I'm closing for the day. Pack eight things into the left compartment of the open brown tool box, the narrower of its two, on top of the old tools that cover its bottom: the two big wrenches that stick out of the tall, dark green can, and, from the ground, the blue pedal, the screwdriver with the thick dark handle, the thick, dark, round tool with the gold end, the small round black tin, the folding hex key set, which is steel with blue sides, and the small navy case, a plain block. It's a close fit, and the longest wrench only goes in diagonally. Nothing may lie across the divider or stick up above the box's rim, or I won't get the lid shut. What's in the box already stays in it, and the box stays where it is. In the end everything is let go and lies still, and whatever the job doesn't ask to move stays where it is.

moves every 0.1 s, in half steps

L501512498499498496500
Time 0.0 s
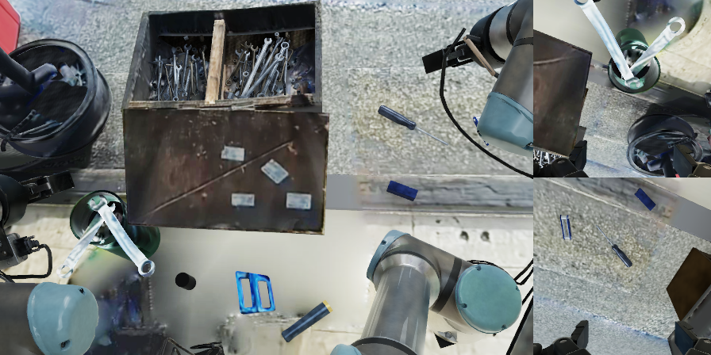C568 R562666360485588546404499472088 L387663310488587548403501475087

L505544491494492484500
L512590480488482468500
L519636468481470447500
L527672453477458432500
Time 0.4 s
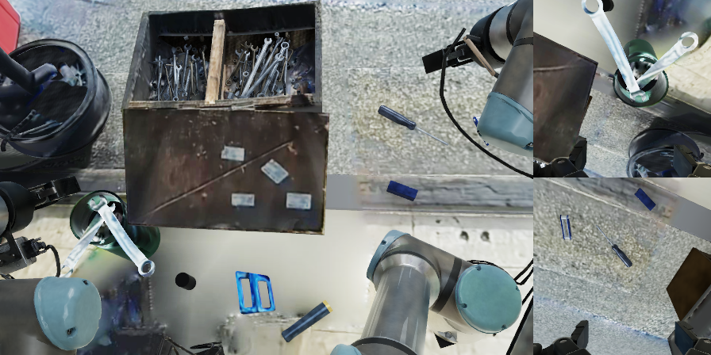C568 R562666360485588546404499472088 L389672308496590544406511468087

L534690443474450419500
L540690436474444410500
L542672435476442411500
L539642440480448420500
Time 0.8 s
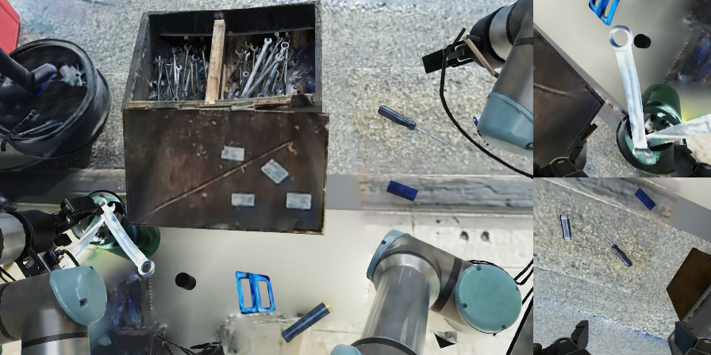C568 R562666360485588546404499472088 L393695301519591536424537447087

L531602453486458438500
L521564468491472458500
L513536483494482476500
L506518491497490487500
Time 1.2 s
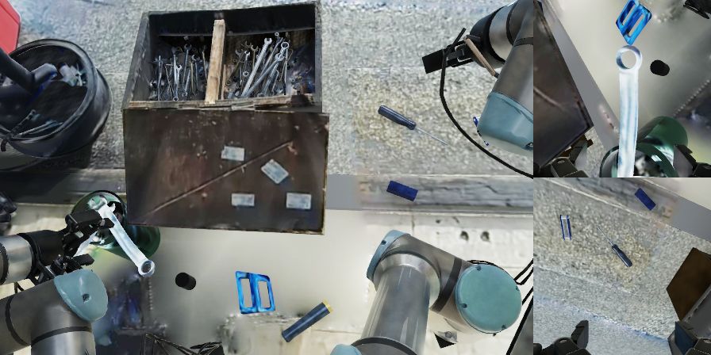C568 R562666360485588546404499472088 L396704296533588535441548435087

L503508497500496494500
L501504498
hold
hold
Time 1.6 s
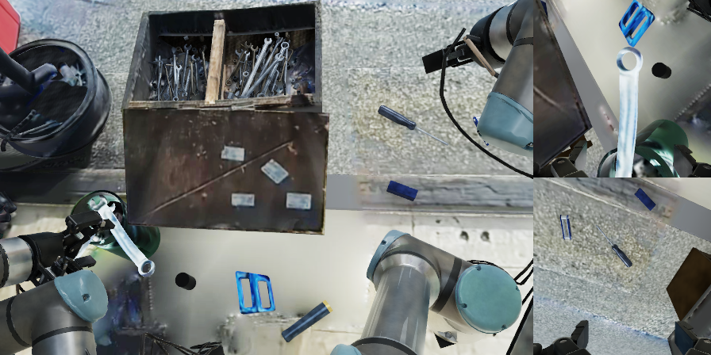C568 R562666360485588546404499472088 L396705296534587535443549434087

hold
hold
L502500501500500500460
L502502501500500500460
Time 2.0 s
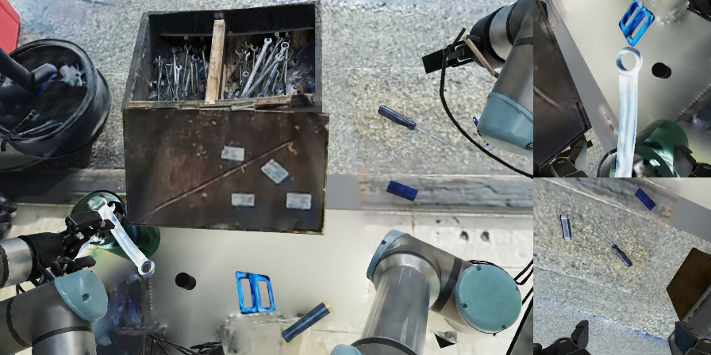C568 R562666360485588546404499472088 L396705296534587535443549434087

L502502501500500500460
hold
L505508505500500500460
L506516508500500500471
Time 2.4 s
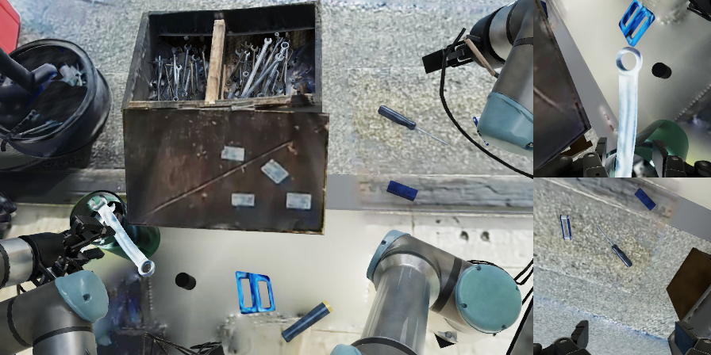C568 R562666360485588546404499472088 L396706296534587535443549434049

L510524511500500500486
L511532513500500500490
L513536514500500500492
L515538514
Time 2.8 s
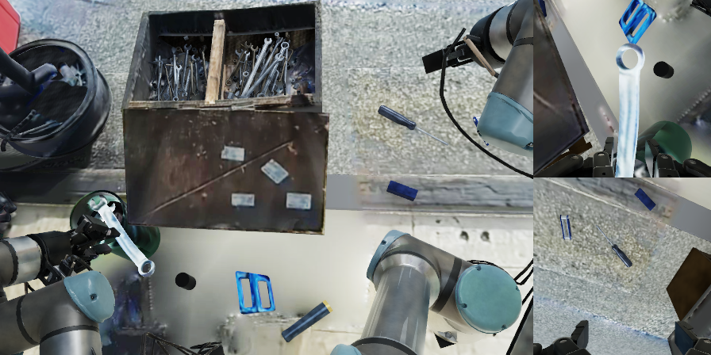C568 R562666360485588546404499472088 L398709297534587536443549434036

L515536514
L515534514
L511530511
L510526511
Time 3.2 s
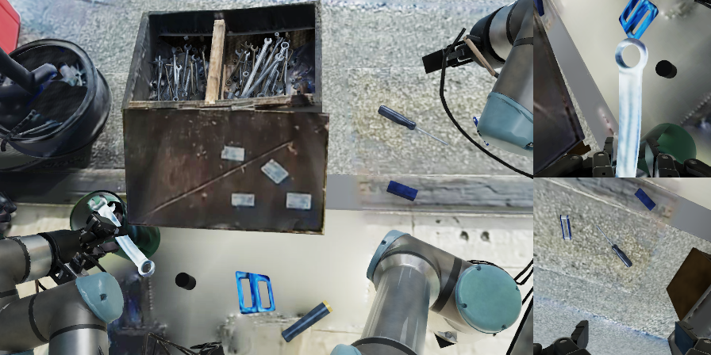C568 R562666360485588546404499472088 L399713299534587536443549434037

L508520508498500501463
L505514505499500502463
L503510505499500502463
L501506502
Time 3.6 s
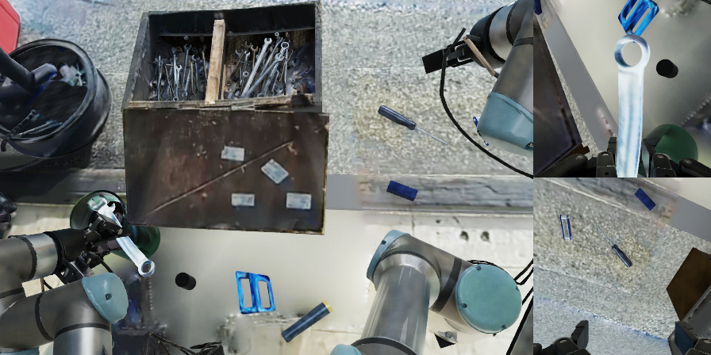C568 R562666360485588546404499472088 L400715300534587535443549434027

L501504502500500500470
L500502500498500499475
L500502500498500499475
L500502500498500499475
L497494495
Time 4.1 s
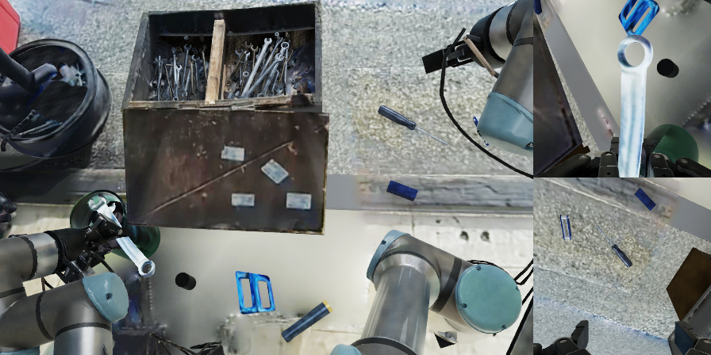C568 R562666360485588546404499472088 L400715300534587535443549434025

L494484492
L490476489
L487466486
L485460488
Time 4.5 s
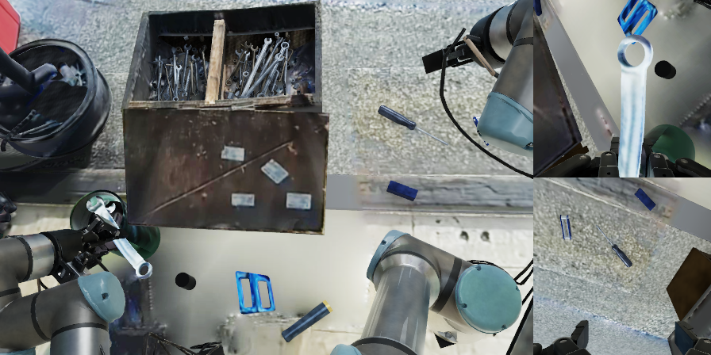C568 R562666360485588546404499472088 L399713299534587535443548434025

L485458486
L485458486
L485458486
L489466489
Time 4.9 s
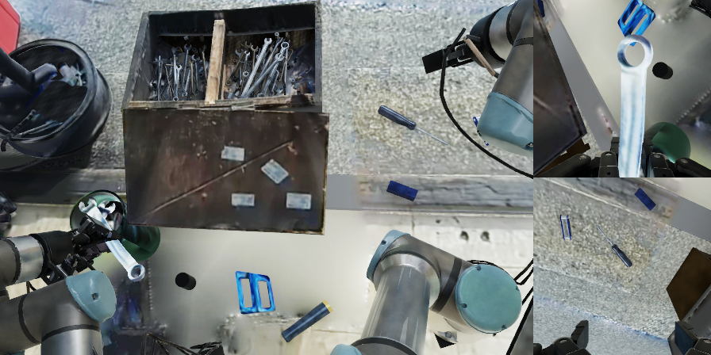C568 R562666360485588546404499472088 L398709297534587535443549434025

L491476494
L495484497
L496490499
L498492499
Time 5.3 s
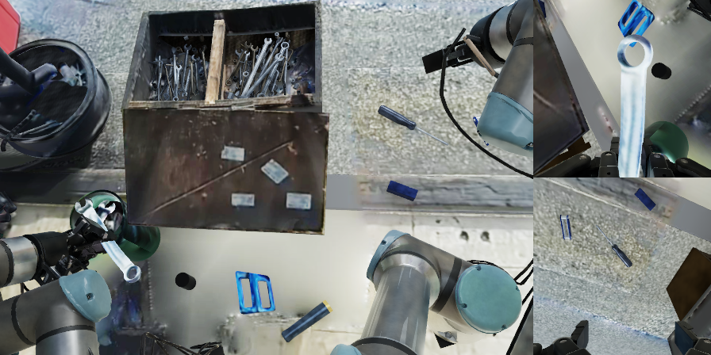C568 R562666360485588546404499472088 L397707296534587535443549434025

L500494500
L500494500
L499496502
L499496502
L499496502
L499496502
L499496502
L499496502
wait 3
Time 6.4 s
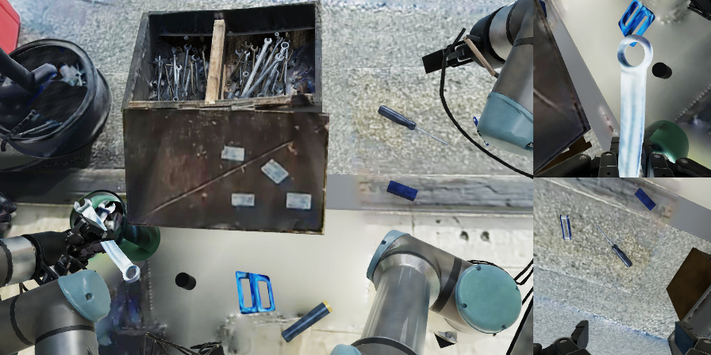C568 R562666360485588546404499472088 L397706296534587535443549434025

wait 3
L502488515499500502490
L508460554496504507490
L525420608492508514490
L548384660490512522490
L574360696490514528490
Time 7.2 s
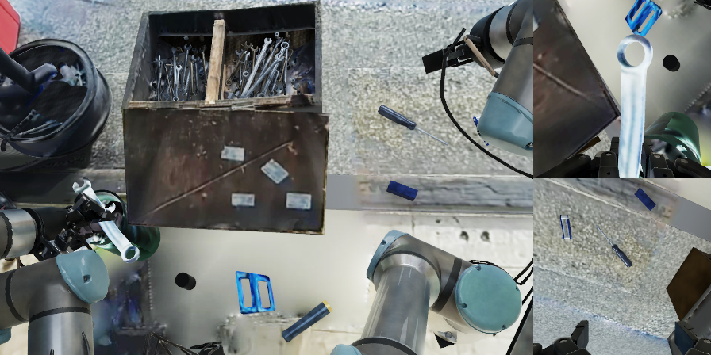C568 R562666360485588546404499472088 L399698307531590532439544435025

L567386661494512523490
L579392654496512522490
L571416621499508518490
L554440585499506512490
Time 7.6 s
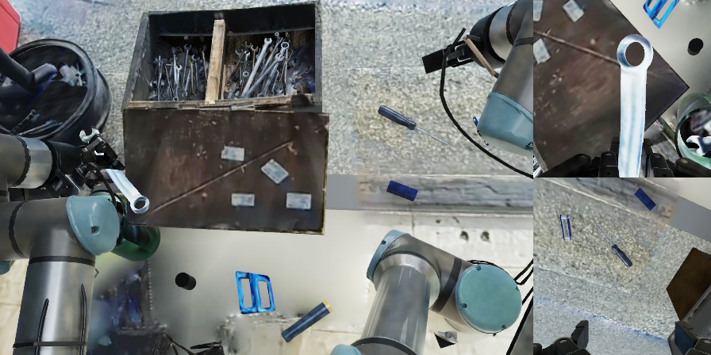C568 R562666360485588546404499472088 L408685326523593529432537437025

L535464553500504508490
L519482528
L509492513
L505498505
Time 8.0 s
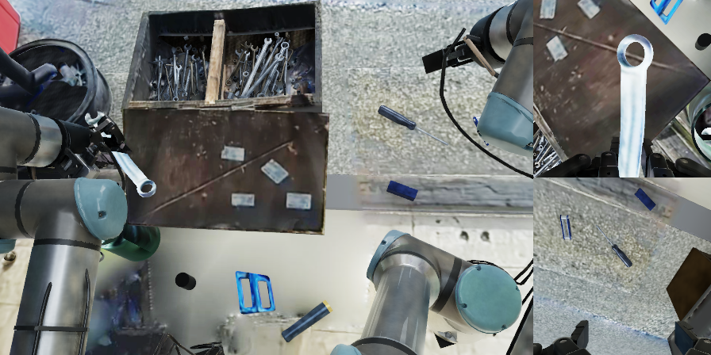C568 R562666360485588546404499472088 L411681331521593529430535438025

hold
hold
L499498510
L503492536496502507490
L507484574494506513490
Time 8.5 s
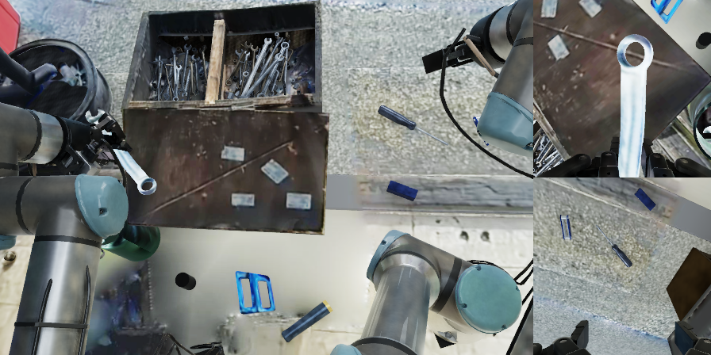C568 R562666360485588546404499472088 L411681333521594528429534438025

L515476620490510520490
L526474664489514526490
L542478700487518532490
L556488724486522536490
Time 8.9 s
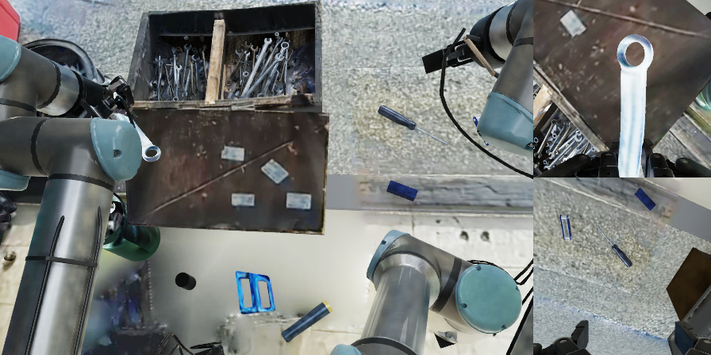C568 R562666360485588546404499472088 L413678347514596524425526440025

L568502734485522540490
L577516728486524538490
L581526708488522536490
L575532675490520530490
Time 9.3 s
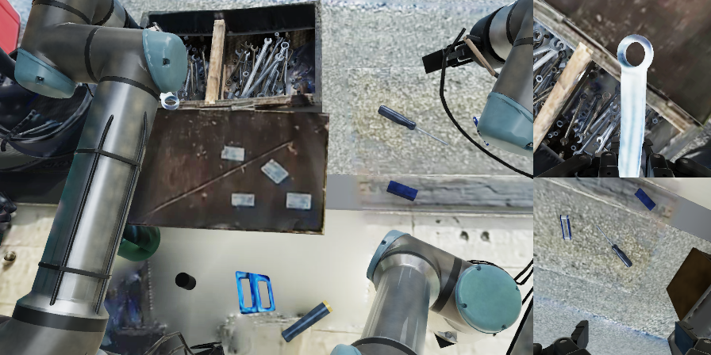C568 R562666360485588546404499472088 L423678378499598517416509447025

L560528630493514525490
L542522584496510515490
L524514548497506510490
L512508524498504506490
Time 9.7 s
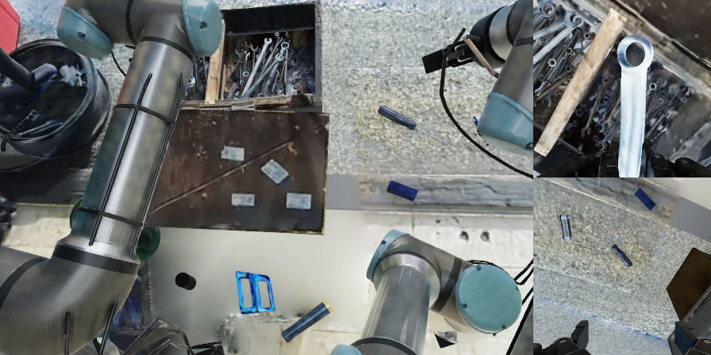C568 R562666360485588546404499472088 L428681390492599515413501451025

L505506512
L503504505
hold
hold
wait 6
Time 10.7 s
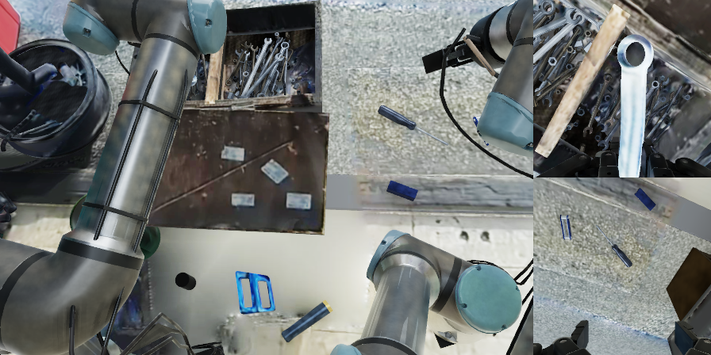C568 R562666360485588546404499472088 L429681391491598515412500452025

L500510500
L498520501500498500490
L498532501
L498540499
L498544499
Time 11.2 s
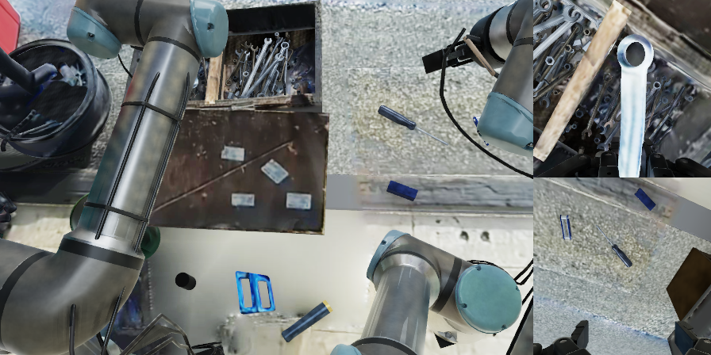C568 R562666360485588546404499472088 L429684392491598515412500452025

L498544499
L498544499
L498544499
L498544499
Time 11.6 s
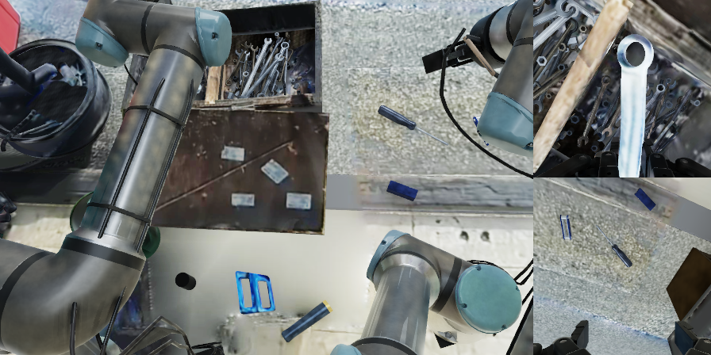C568 R562666360485588546404499472088 L429690392491598515413499452025

L498544499
L498544499
L498546499
L496542499
